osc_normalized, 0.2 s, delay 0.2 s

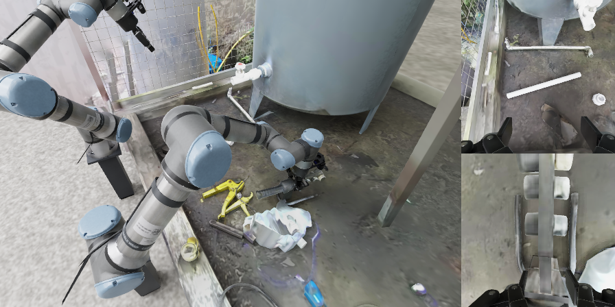R 738 -343 98, 1 9 -100, -12 -99 -9, 52. L 372 358 534, 50 2 -86, -1 -100 -2, 88. Camera 188 -794 958, 32 63 -71, 89 -46 0

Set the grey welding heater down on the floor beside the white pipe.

[-0.020, 0.070, 0.245, 0.000, 0.001, 0.004, 0.72, 0.000, 0.000, 0.000, 0.000, 0.000, 0.000, -1.00]
